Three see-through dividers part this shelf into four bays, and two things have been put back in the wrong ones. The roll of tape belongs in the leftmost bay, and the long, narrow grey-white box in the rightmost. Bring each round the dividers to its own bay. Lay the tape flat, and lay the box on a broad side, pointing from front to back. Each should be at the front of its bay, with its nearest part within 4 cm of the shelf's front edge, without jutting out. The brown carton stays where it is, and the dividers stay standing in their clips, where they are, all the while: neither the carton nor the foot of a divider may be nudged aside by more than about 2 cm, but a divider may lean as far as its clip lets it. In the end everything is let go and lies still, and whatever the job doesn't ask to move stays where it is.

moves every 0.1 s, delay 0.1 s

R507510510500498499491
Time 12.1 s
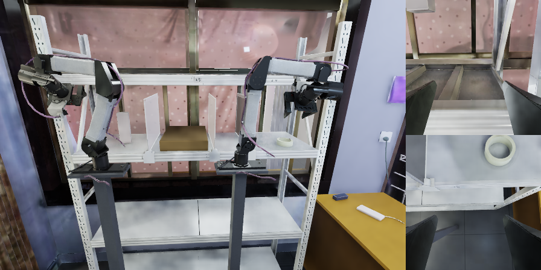C517 R611543479495555584600503504087 L345521483493555583400499492087

R514519520500496498491
R519532534500494499485
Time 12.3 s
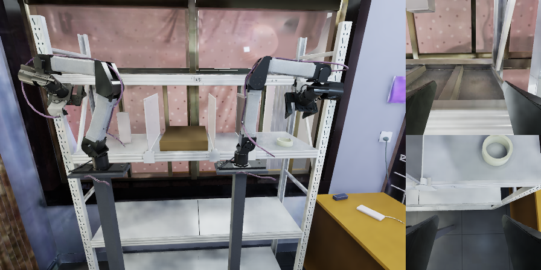C517 R615546482497555583600495507077 L345521483493555583400499492087

R519541544500493502490
R518547550499493504485
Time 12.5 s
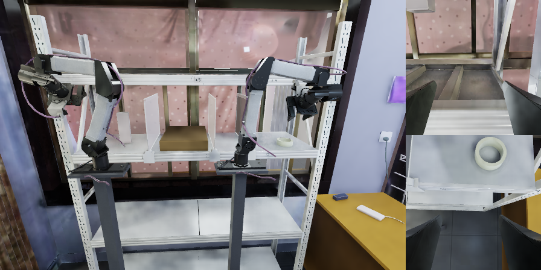C517 R619551488495555583599491511069 L345521483493555583400499492087

R516550553499494504490
R513552554499495504484
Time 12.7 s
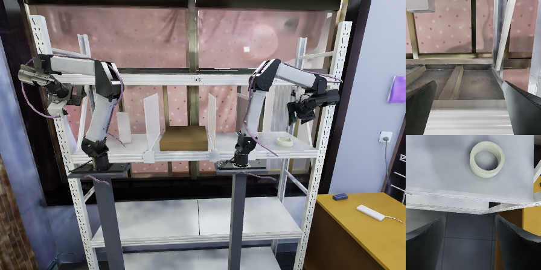C517 R624561499492555583598487518058 L345521483493555583400499492087

R509554555498495505490
R503553551497495507485
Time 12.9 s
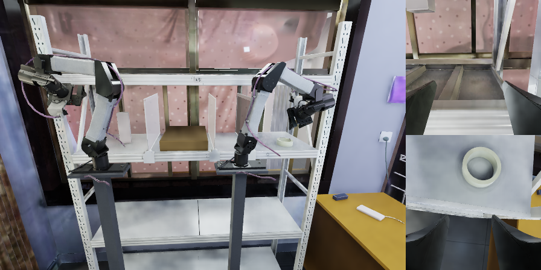C517 R627569509489555583596486522048 L345521483493555583400499492087

R499552548497495507490
R493544540496495508494
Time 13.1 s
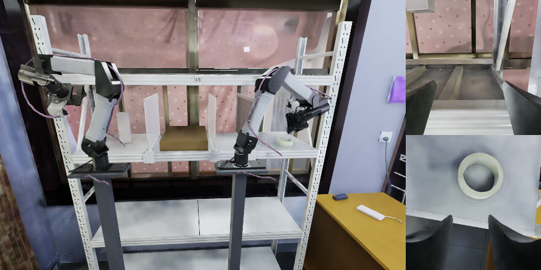C517 R626578517484555582596489527041 L345521483493555583400499492087

R488538533495495509500
R492521521497497506500
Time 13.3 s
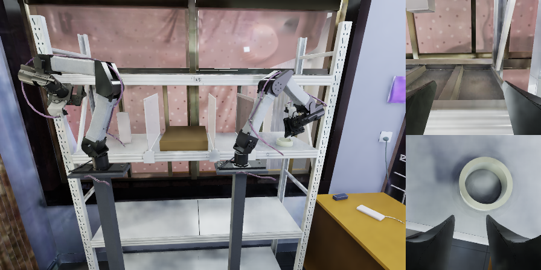C517 R623584520479557580595494529041 L345521483493555583400499492087

R502506513
R508495508
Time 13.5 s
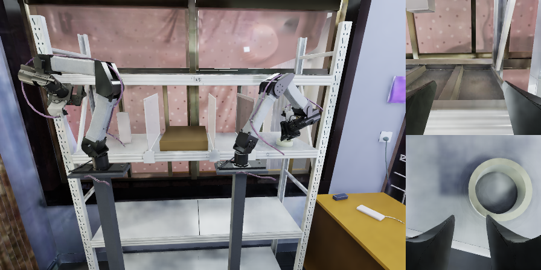C517 R622587522476558578595498531041 L345521483493555583400499492087

R509494507
R509494507
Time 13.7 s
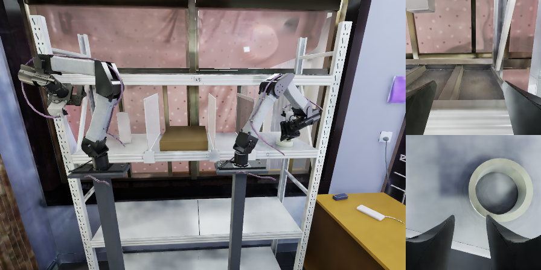C517 R622586522476557578595497531041 L345521483493555583400499492087

R509494507
R506496506
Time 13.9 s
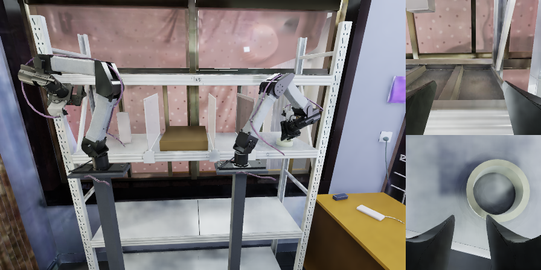C517 R623585523477557579595496530041 L345521483493555583400499492087

R502499504
R500501502
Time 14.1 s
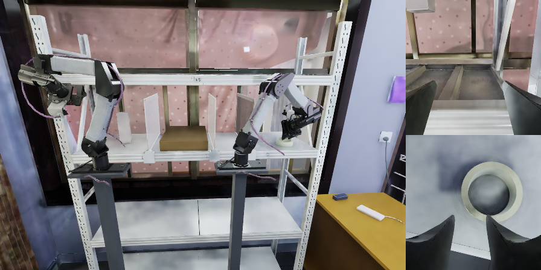C517 R624585523478557579595496530041 L345521483493555583400499492087

hold
hold
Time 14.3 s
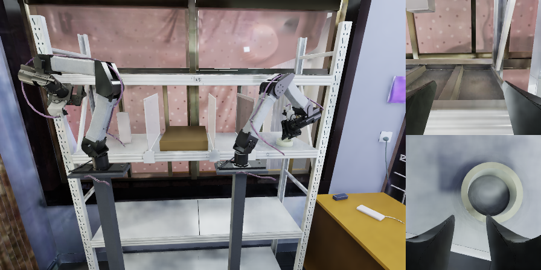C517 R624585523478557579595496530041 L345521483493555583400499492087

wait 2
R495506511500497501500
R491513521499494502500
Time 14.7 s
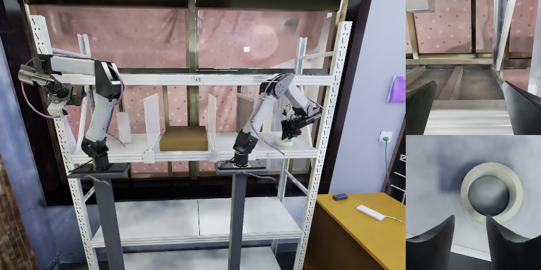C517 R624585524477557579595496531041 L345521483493555583400499492087

R487519525498492503500
R486521522498493503500
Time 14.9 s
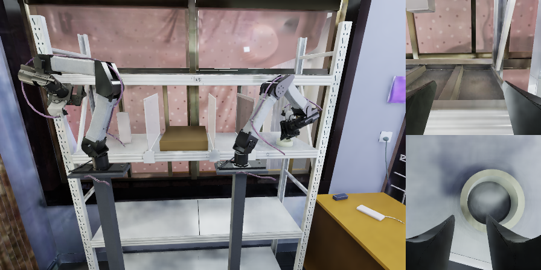C517 R622589529472557577593497535041 L345521483493555583400499492087

R490519514498495503500
R494517510498497503500
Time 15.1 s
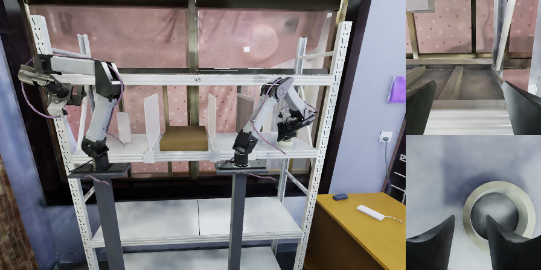C517 R619592532468558575592500539041 L345521483493555583400499492087

R498511505
R498506501
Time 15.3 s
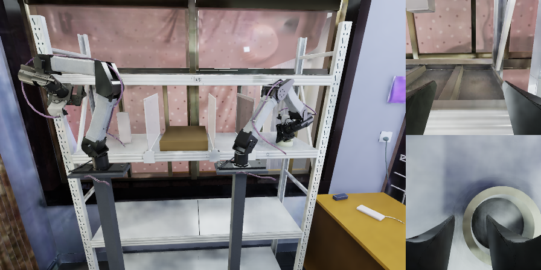C517 R619595534467558574592501540041 L345521483493555583400499492087

hold
hold
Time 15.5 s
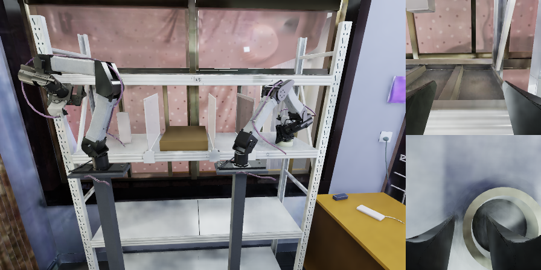C517 R619595534467558574592502540041 L345521483493555583400499492087

hold
hold
R500500500500500500460
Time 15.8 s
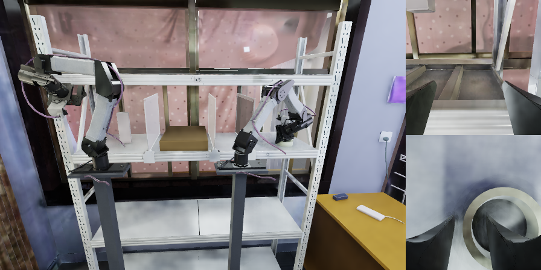C517 R619595534467558574592502540041 L345521483493555583400499492087

R500500500500500500460
R499500499500500500481
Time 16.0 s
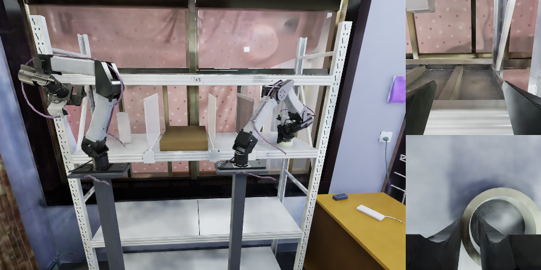C517 R619594534467558575592500540016 L345521483493555583400499492087

R497503497499500501486
R497502498500500501486
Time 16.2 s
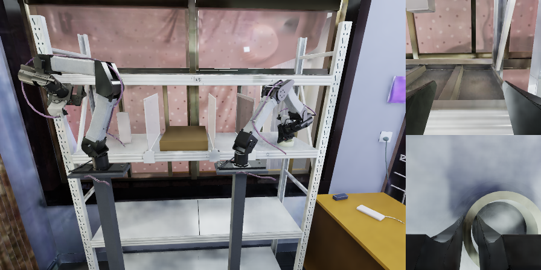C517 R620595534467558575592500540016 L345521483493555583400499492087

R497502498500500501486
R497492493501501500490
R497481489502502498490
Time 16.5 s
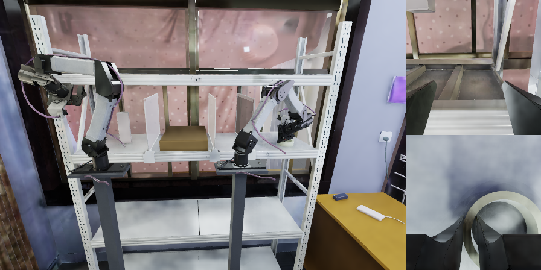C517 R619595534467558574592501540016 L345521483493555583400499492087

R497472485503502497490
R499464486504503495490
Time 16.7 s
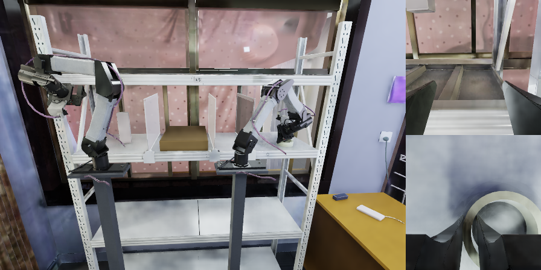C517 R617594532466558574592502540016 L345521483493555583400499492087

R505465490504503494490
R506471495504502494490
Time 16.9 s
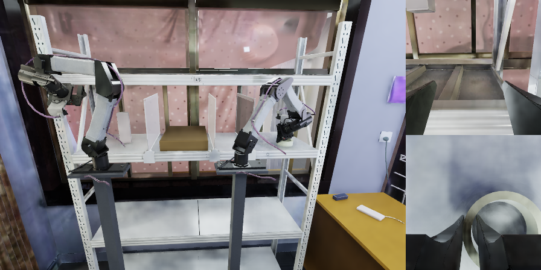C517 R617590530469558575592500538016 L345521483493555583400499492087

R505481497503501496490
R503486497502501497490
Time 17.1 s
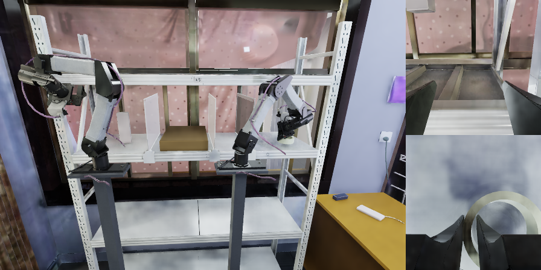C517 R617589530470558576592499538016 L345521483493555583400499492087

R503486497502501497490
R503486497502501497490
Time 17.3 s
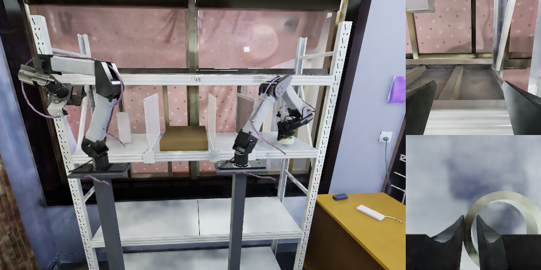C517 R617589530470558576592498538016 L345521483493555583400499492087

R504486498502501497490
R503489499
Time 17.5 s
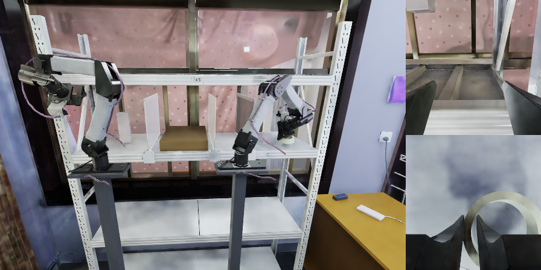C517 R618586530471557577593496538016 L345521483493555583400499492087

R501495500
hold
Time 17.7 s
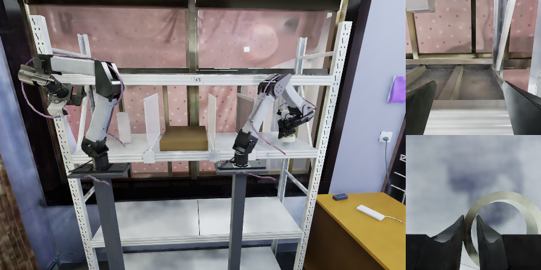C517 R618585530472557577593495537016 L345521483493555583400499492087

hold
hold
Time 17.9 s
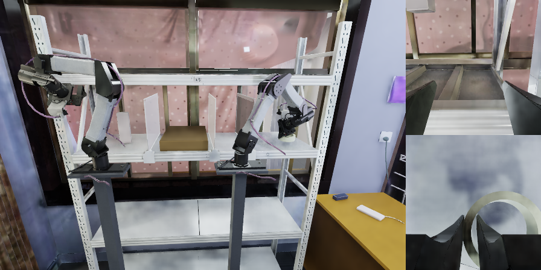C517 R618585530472557577593495537016 L345521483493555583400499492087

hold
R492495486
R483489472499499500490
R474480455499498498490
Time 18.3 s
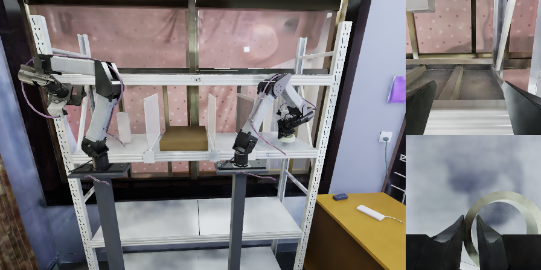C517 R613584523470558575593501536016 L345521483493555583400499492087

R471472448500497495490
R465471444501496492490
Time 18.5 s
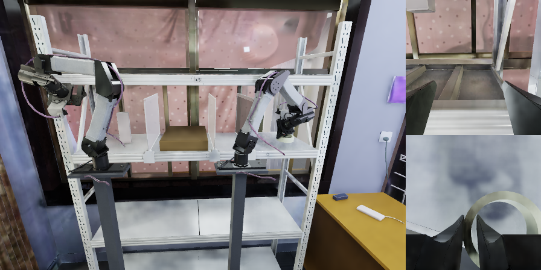C517 R609581516470559575593502536016 L345521483493555583400499492087

R463474444501496491490
R458478445500496490490
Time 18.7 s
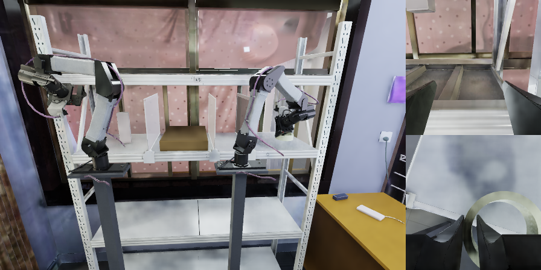C517 R600574503472560575593499535016 L345521483493555583400499492087

R455480447499496489490
R449482452498495488490
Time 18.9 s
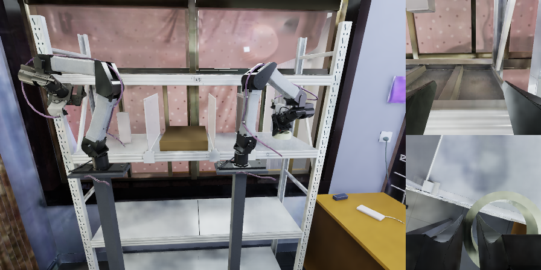C517 R593570496473561575594498535016 L345521483493555583400499492087

R445483457496495488490
R439485468493491489490
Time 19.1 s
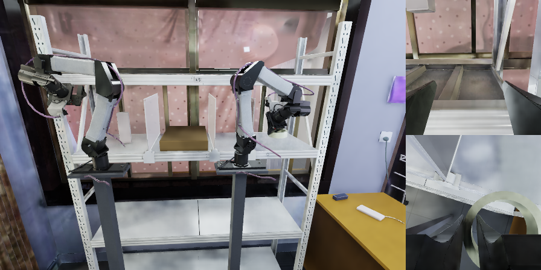C517 R582566488476563574593494536016 L345521483493555583400499492087

R435486477490487490490
R436488485488483492490
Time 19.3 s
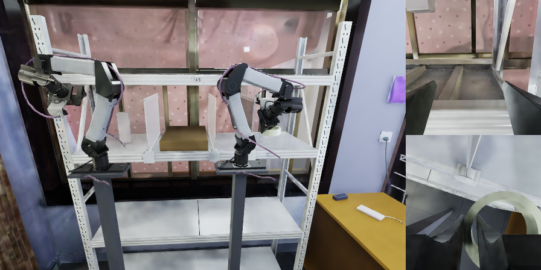C517 R568562483476569568589488544016 L345521483493555583400499492087

R436490489486481495490
R444492490486483499490
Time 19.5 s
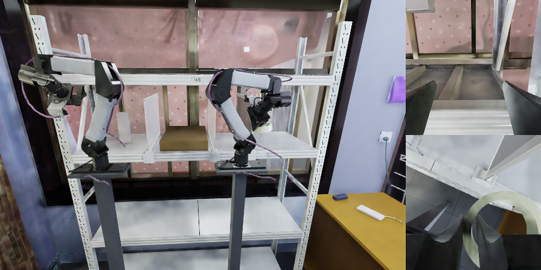C517 R559559482472572564583484554016 L345521483493555583400499492087

R451492490485486502490
R460490490487489502490
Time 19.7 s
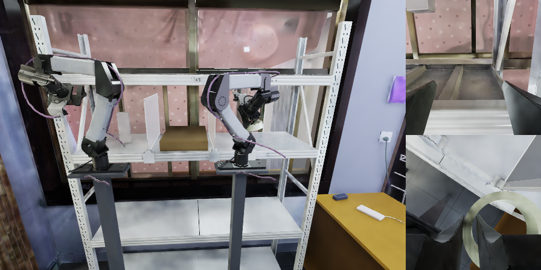C517 R546559480463576553573489567016 L345521483493555583400499492087

R464486490489490501490
R468484490490491501490
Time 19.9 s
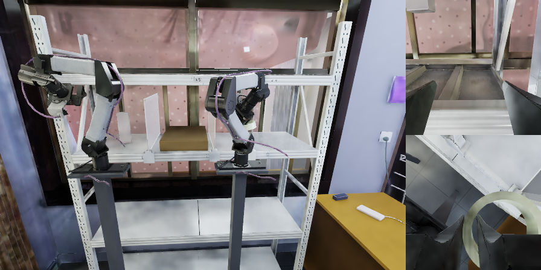C517 R541558479459578547568492573016 L345521483493555583400499492087

R470484491491492501490
R472486492491493501490
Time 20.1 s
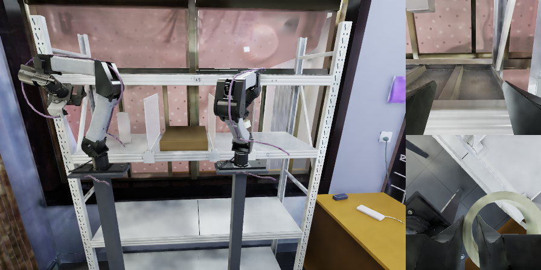C517 R534556476454579539561497579016 L345521483493555583400499492087

R473486494493494500490
R473487495493495500490
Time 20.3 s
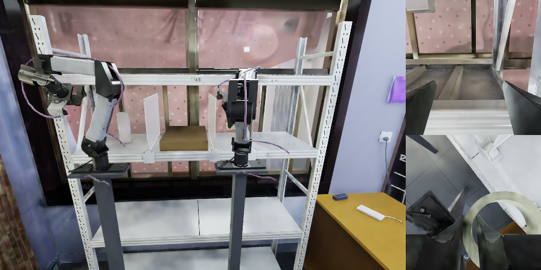C517 R528555474449580530552500585016 L345521483493555583400499492087

R473488496492497500490
R471490497492498500490
